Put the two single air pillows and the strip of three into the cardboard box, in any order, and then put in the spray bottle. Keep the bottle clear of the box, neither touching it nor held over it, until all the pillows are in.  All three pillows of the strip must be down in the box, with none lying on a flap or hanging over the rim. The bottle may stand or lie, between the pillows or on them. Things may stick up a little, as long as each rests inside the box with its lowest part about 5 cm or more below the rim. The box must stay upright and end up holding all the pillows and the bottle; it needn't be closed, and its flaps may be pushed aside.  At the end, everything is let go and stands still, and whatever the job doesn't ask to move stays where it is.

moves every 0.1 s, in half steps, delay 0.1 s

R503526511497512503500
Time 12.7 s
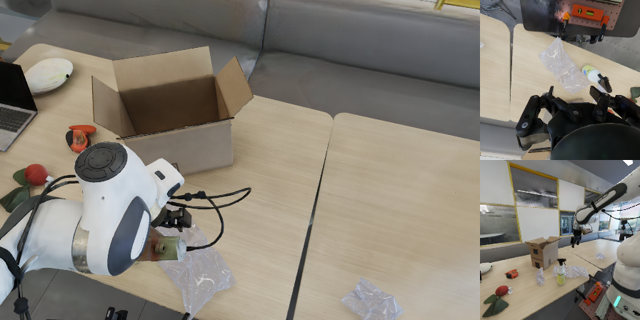C556 R456678323503599511400503499088e438579202

R507550522495522506500
R510586539486546512500
R515612552478566518500
R519624562471582520500
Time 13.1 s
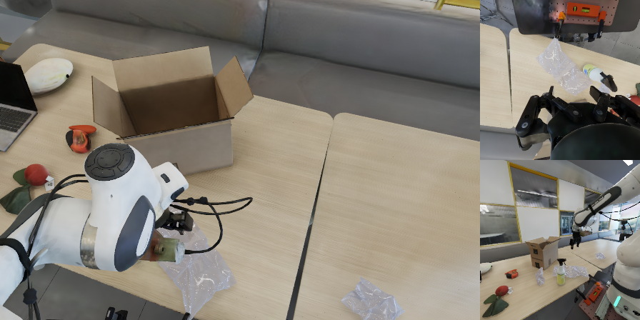C556 R456685325501600508401500511088e439577209

R524626571467588518500
R523622576468586514500
R519616577471580511500
R514602570479566508500
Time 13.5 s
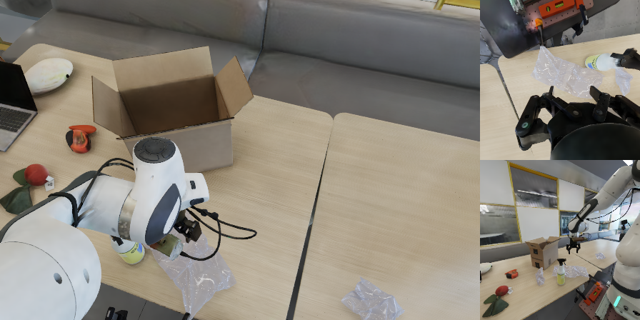C556 R459702331493600494414497551088e442573235

R511588562485554505500
R508566551492538503500
R504546539496528502500
R503524530499518501500
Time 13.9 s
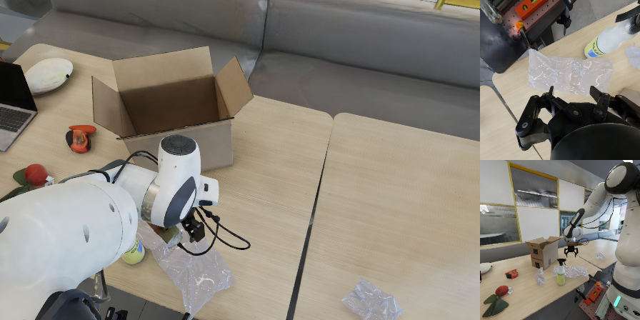C556 R461715337488599487429501570088e445576254

R499508521501514501500
R498500517501510501500
R498496514503508503500
R498496511503506503500
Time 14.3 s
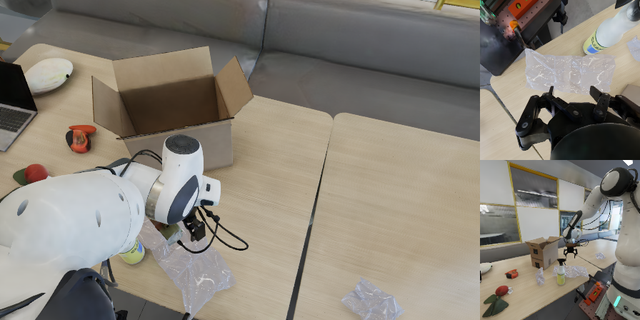C556 R461718339488598487432502573088e446577259

R498496509501506501500
R499498507
R499500504
hold
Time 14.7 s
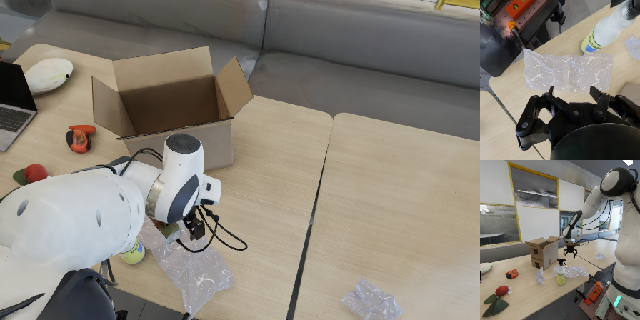C556 R461717340487598488434501575088e446577259

hold
hold
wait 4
R496528496500500500494
R493558490500500500494
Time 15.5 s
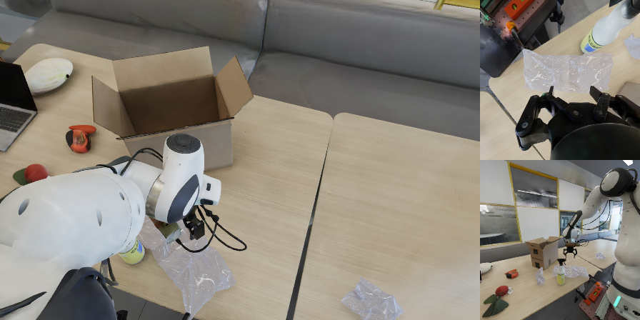C556 R461718340487598488434500575088e446578260

R488594483500498500486
R485618475500498500491
R483620474500496500490
R485610475
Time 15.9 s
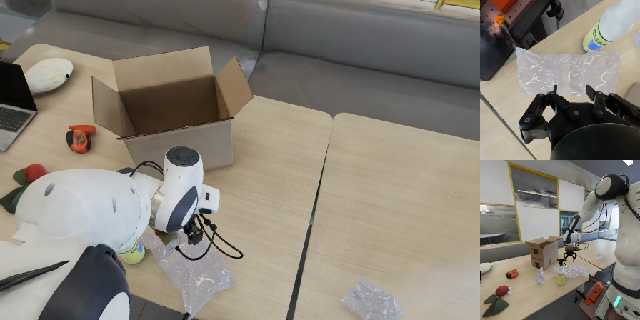C556 R459730339487599489435500576073e448581266

R488594481500494500500
R490580485501494501500
R491572486501494501500
R492568488501494501500
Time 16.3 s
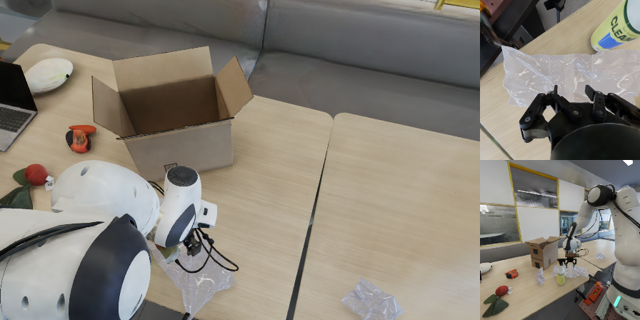C556 R457745337487598488436501577071e449586277

R494556489501494501500
R497548492500494500500
R500530494499494501500
R501518496500494503500
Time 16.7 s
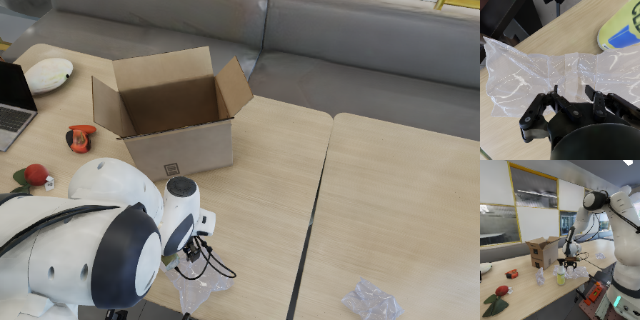C556 R456753335487599489436501577071e450591283

R503508497500494503460
R503504497501494501460
R503502497500494500460
R501502496500494500460
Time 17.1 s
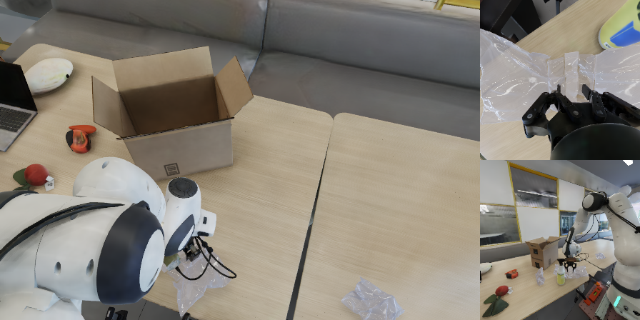C556 R456754336487598488436500577052e451592284

R500502494500494500460
R500502494500496500463
R500502494500498500473
R500502494500498500479
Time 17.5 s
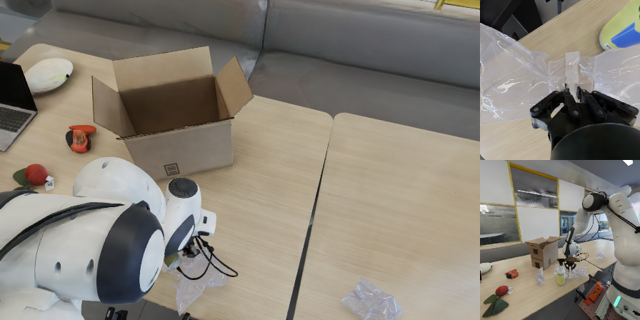C556 R456754336487598489434500575021e451592284

R500502494500500500479
R500502494500500500479
R501502496
R504474498
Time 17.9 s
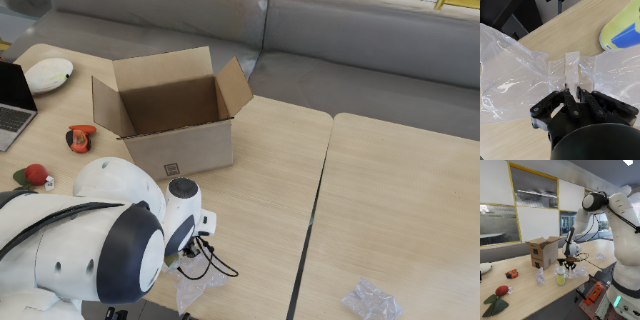C556 R456754336487598489434500575021e451591283

R507446501
R513394507504500498490
R517344511507500498490
R517300511510502498490
R516274504514504497490
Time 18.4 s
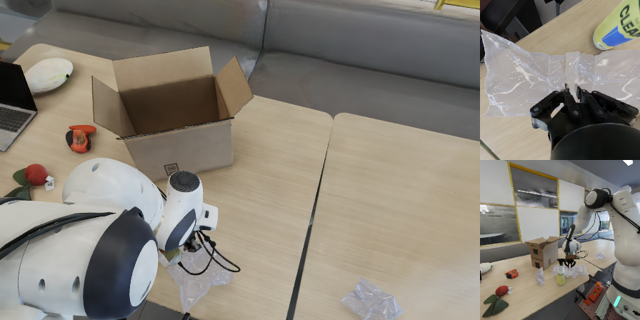C556 R458745339486599491434497575021e449587277

R513266495513506495490
R508268486513510495490
R504274481508514494490
R503280479505516494490
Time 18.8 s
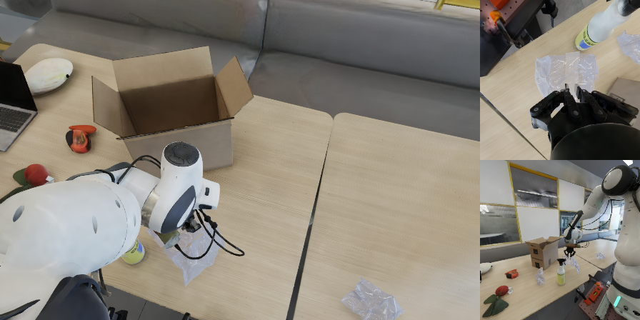C556 R459714343486599500436491576021e445576254

R503286479501518496490
R508288483498520496490
R512288490496522496490
R517290497494522495490
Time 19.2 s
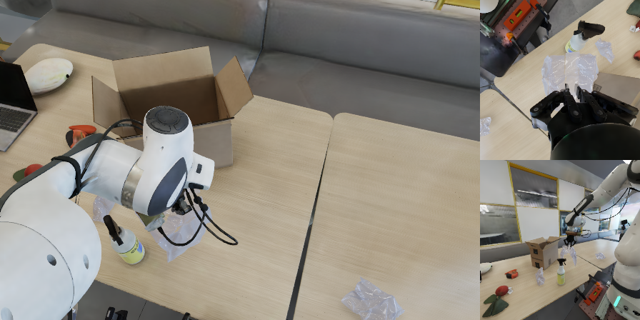C556 R457684343485599503440488579021e441573234

R519294512493524496490
R521300527491524495490
R522314556491526495490
R524326580488526495490
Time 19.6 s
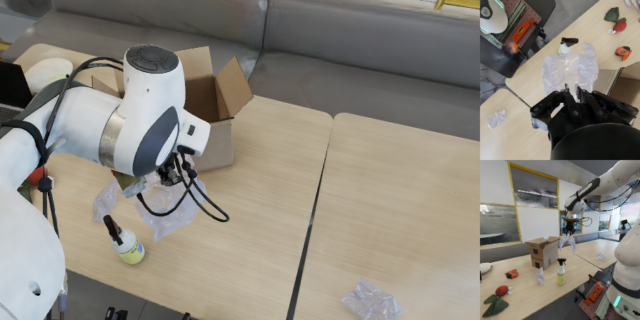C556 R457654347483598505447487584021e440573228

R523352614488526495490
R523374643486526495490
R519408670488526495490
R520430687493526496490
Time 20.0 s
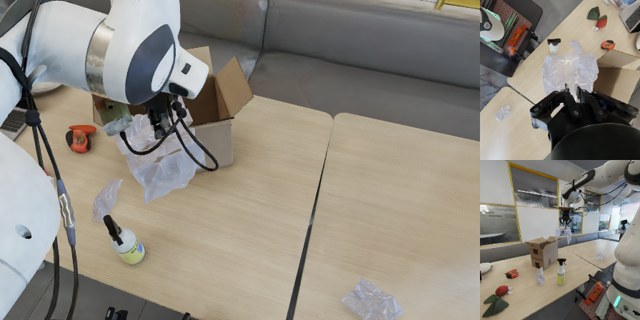C556 R457632362483598507455486588021e442574240

R519452697500528497490
R518464699507528495490
R515474696511528497490
R513480695517526497490
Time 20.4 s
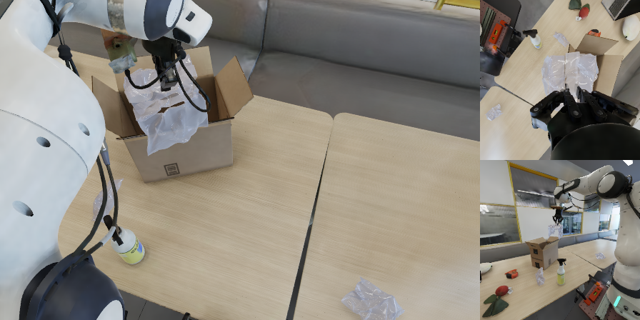C556 R458627391483598512464483592021e447580265

R512506688520526496490
R513532681521524498490
R512572652514522499490
R510600624508520500490
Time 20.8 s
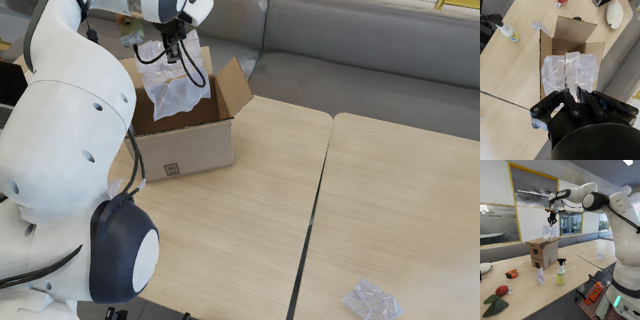C556 R458632417484596523471474592021e449593285

R511620589500518500490
R509628560494516500490
R510630539492512500490
R511628529490510499490
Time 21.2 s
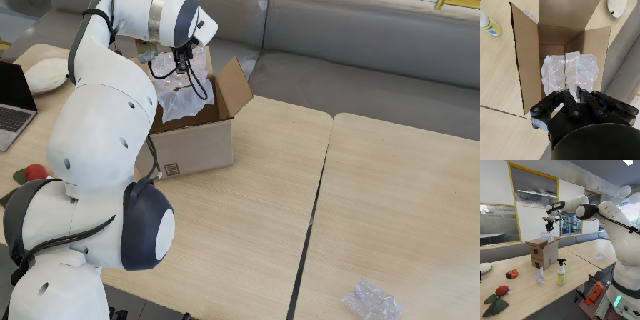C556 R458655430484596523475474593021e450605297

R514630526490510499490
R515632525491508498490
R517632526494508497490
R518634528494506497490
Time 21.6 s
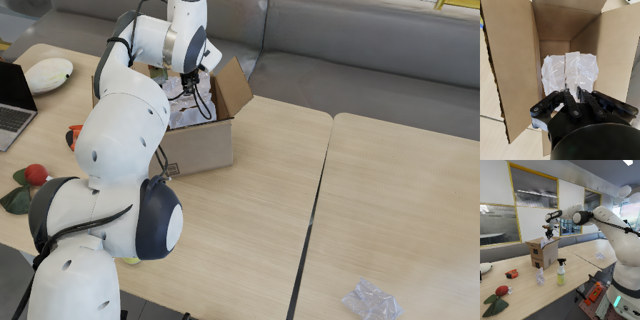C556 R459679434484597517477479595021e451614303

R518628525497506497490
R518622525
R516610521500504497490
R513596515
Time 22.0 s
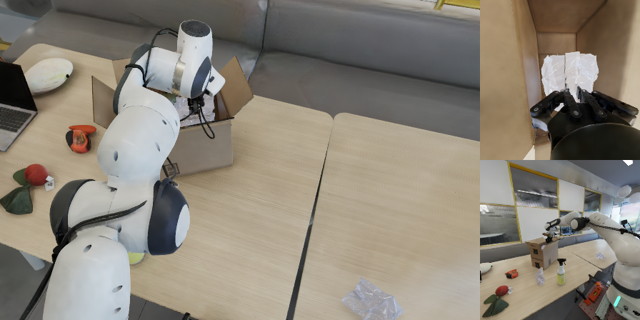C556 R460704436484598514479482596021e452624308

R512576514500502497490
R510558512e501548514
R508536512
R508522512
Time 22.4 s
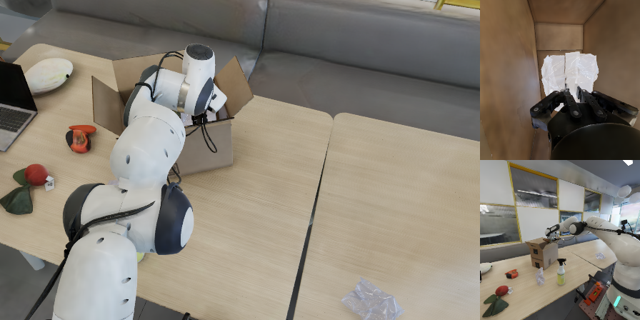C556 R461720436484598513479483596021e453632310

R506504511501502499534
R505502507500502497534
R504502504499502499534
R506496505500502497524
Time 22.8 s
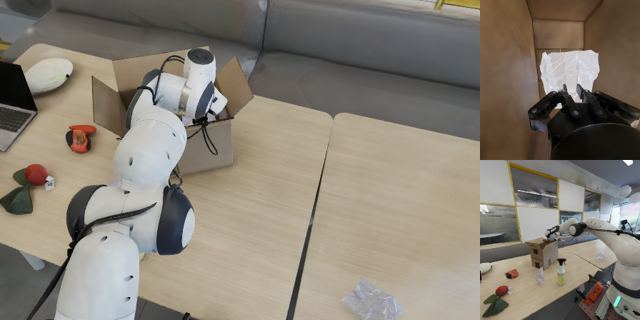C556 R461723437484598514479483596035e453635311

R506486508501502499515
R506480508501502499506
R505480507
R504488501
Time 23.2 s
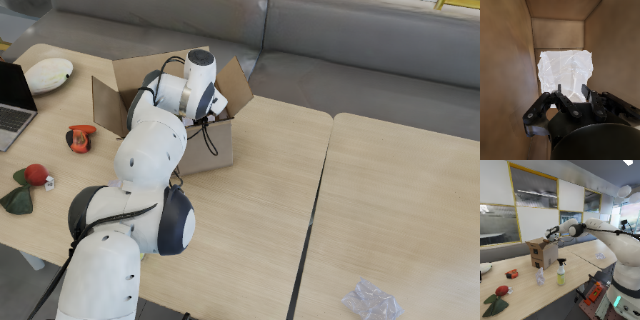C556 R462723438484598514479482596055e453636311

R503496497
R501500493
R498502493
R498502496
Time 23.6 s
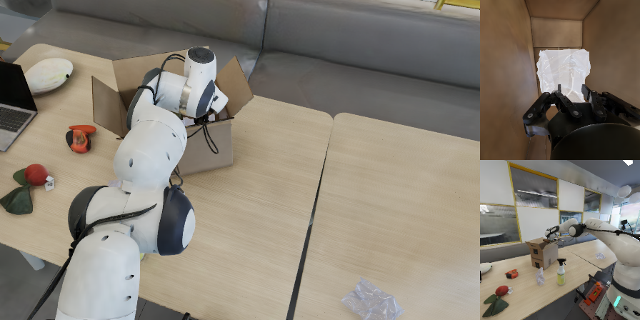C556 R462721438484598515479482596055e453636311

hold
hold
hold
hold
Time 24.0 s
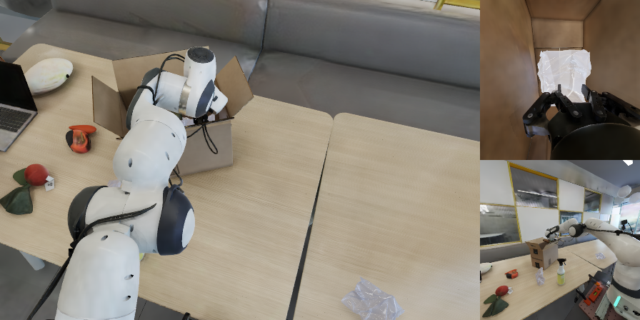C556 R462722438485598514479483596055e453636311

R500470500
R500442500
R500394497501500499500
R501352493504500498500
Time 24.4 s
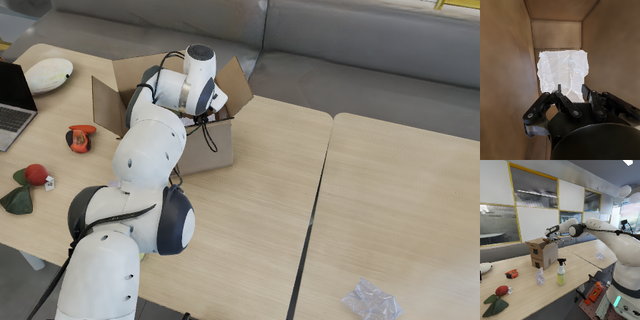C556 R462718438484598514480483596055e452635311

R501318487506498497518
R501302482507496495518
R498300476508488494530
R495306470508484491521
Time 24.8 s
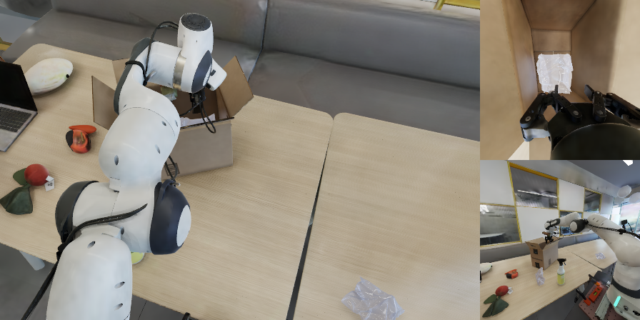C556 R462693440485597519479478595072e452625308

R473324453504474490512
R455336439499468486500
R422374414491462486500
R395406395482460487500
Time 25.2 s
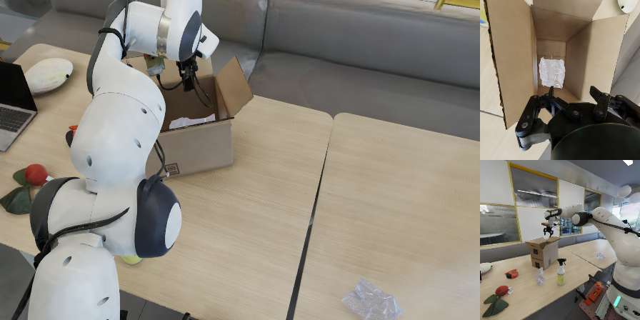C556 R456665435485597521469476592089e449613302

R375452379475456485500
R365482369474452484500
R363502365478450485500
R364510361481450485500
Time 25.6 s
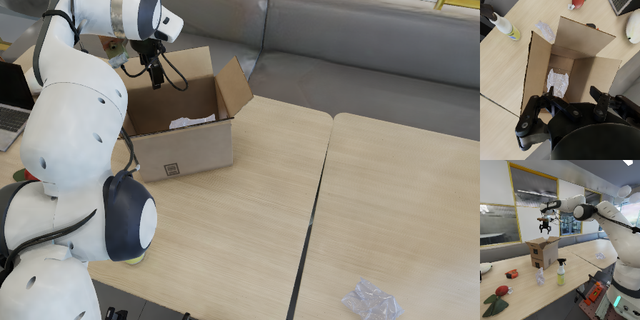C556 R436655421486599508451487586089e442604296

R368518357490450485500
R373522352495450485500
R377544356501450484500
R384566360505450486500
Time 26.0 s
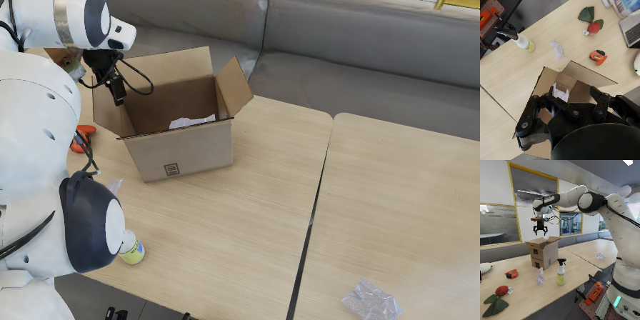C556 R412657405489599497433495574089e435594287

R402604374507450487500
R416632384509450487500
R443656406509452487500
R462670424509454487500
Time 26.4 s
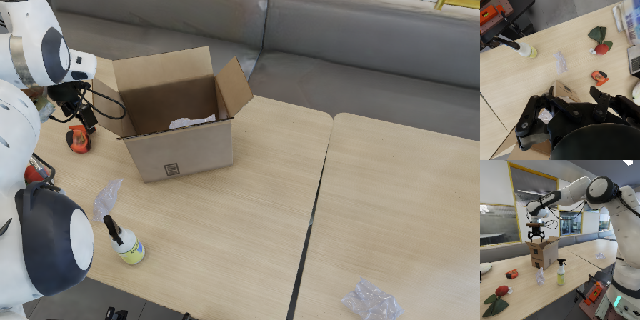C556 R393671390493600496419497559089e431587278

R481666444510458490500
R491658459510462493500
R496640475508466494500
R497626483508470494500
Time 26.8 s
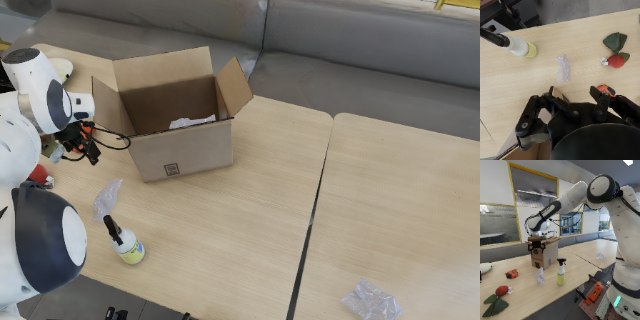C556 R389696382497600496411499546089e429588278

R493604490507474495500
R490588493508476497500
R488564495508480497500
R490548493508482497500
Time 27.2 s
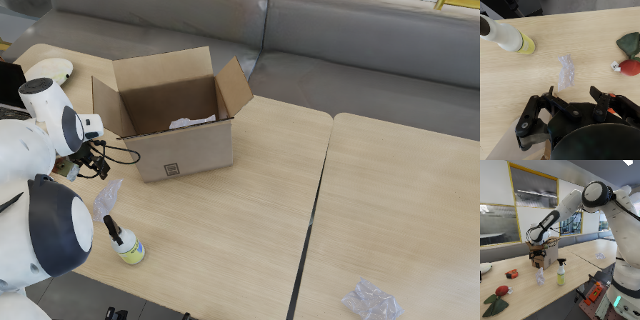C556 R389713381499600496408500540089e428591283

R491526495507484498500
R491510495507486498500
R494502495507486498500
R494498495507486498500
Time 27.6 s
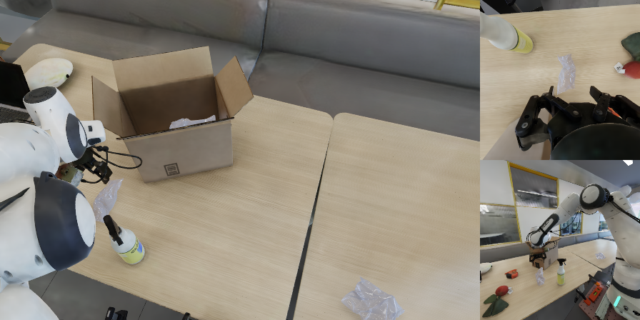C556 R389718380499600497408501539089e428593285

R494498495507486498500
R494498495507486498500
R495498493504488498500
R497496492503492500500
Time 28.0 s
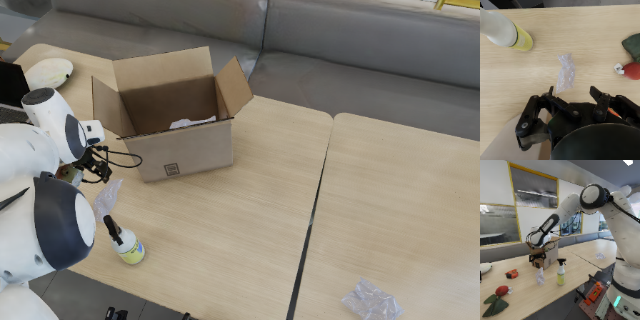C556 R388718381500600499406500535089e428593285

R501494493
R504492496
R506494497
R506496500
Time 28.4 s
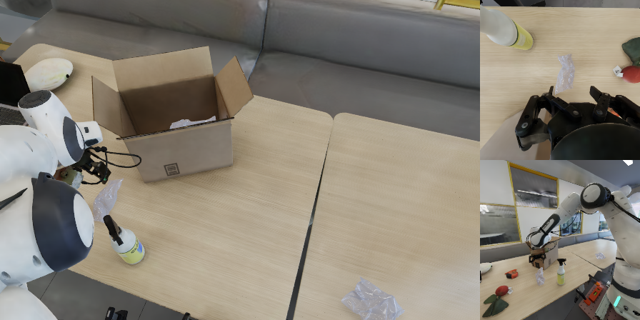C556 R387718380500600500405500532089e428593285

hold
hold
hold
hold
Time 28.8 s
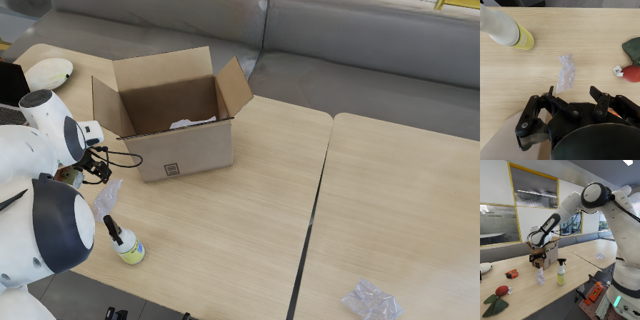C556 R388717380500600500405500533089e428592284

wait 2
R499528501
R500554500
R500584500
R500604503
R500606506
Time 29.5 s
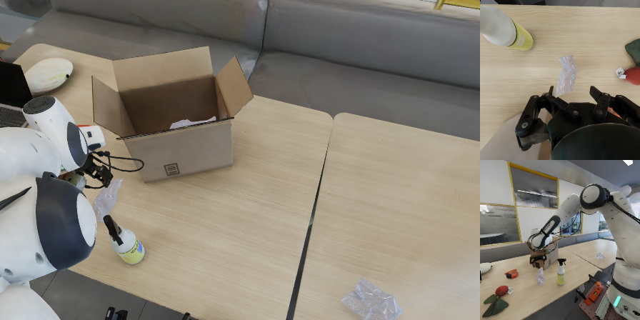C556 R388723379499600500405500532089e428594286

R502598510
R502588513
R502578513
R501572517503504497500
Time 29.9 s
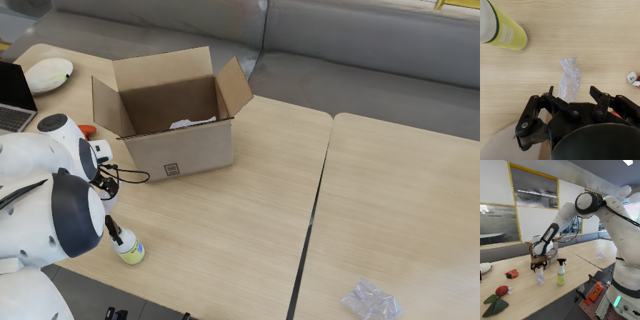C556 R388737377499600499405499531089e427600292

R499568518503506497500
R499560518501506496500
R499552518501506496500
R498536520501506496460
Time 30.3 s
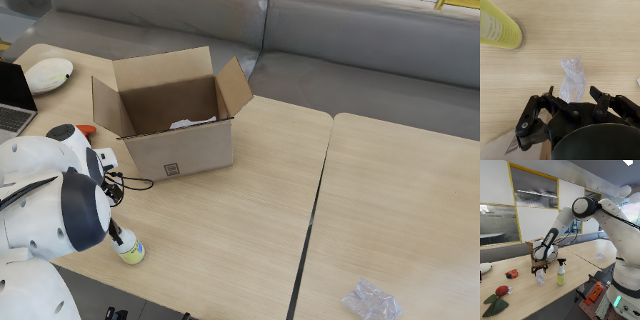C556 R388745377498600499405499530089e427604295

R498522520501504496460
R498512520503504494460
R499508518503504494460
R499508516503506494460
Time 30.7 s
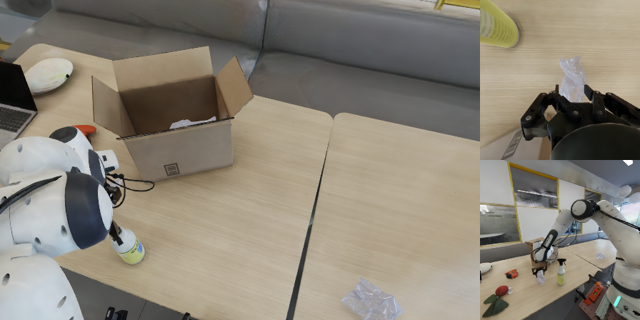C556 R388748378498600499405499530060e426606297

R501510514501506496460
R500512511501504496460
R502512507500502497465
R503510503499502499475
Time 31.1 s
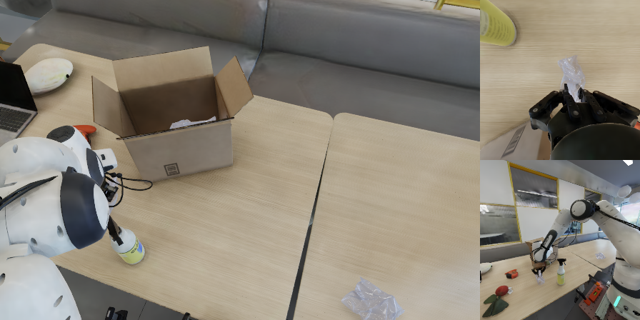C556 R388748379500600500405500532023e425607297

R503508500499502499479
R503504500499500499479
R503504497499500499479
R503504494
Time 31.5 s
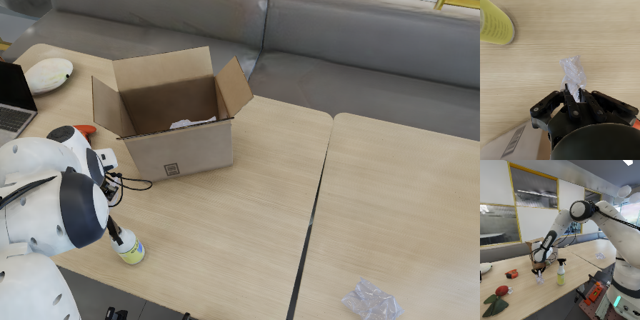C556 R388748380500600500405500533021e424607297

R503504494
R503476494
R503446494
R498394490497502500490
R494346483499504501490
R480304471499510501490
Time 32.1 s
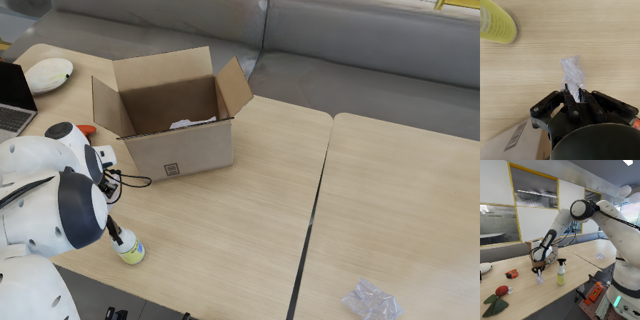C556 R388744381501600500406501533021e425605295

R470282456497516503490
R464278439496520504490
R462284429496522504490
R462292424496524504490
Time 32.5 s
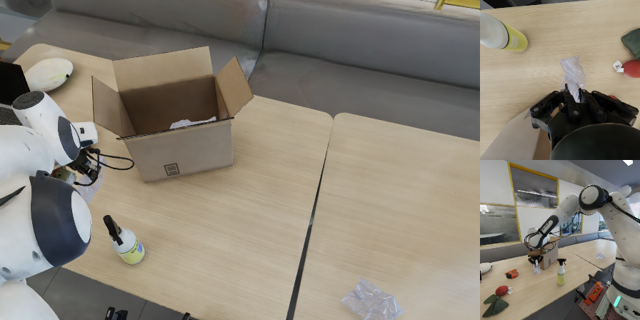C556 R384715381502600501408502540021e426593284

R463300425497526506490
R472302436497528506490
R480300448497530506490
R503304476497530506490
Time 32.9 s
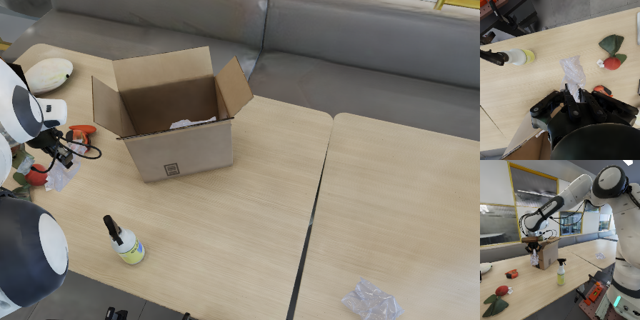C556 R380686375503600502415501553021e427584271

R523310499496532507490
R556338533496532507490
R584366562495532509490
R608406586495532509490
